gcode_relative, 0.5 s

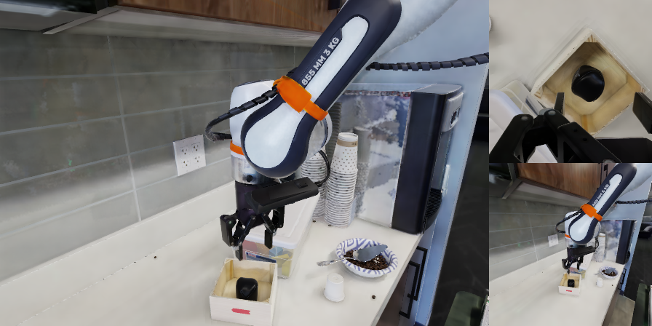R 453 104 157, 0 1 -100, 23 97 1, 68. Camera 100 469 526, 68 -66 -32, -71 -71 -4

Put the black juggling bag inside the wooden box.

G91 G1 X-0.4 Y-0.1 Z-0.4 A0.0 B0.0 C0.0 S68.7
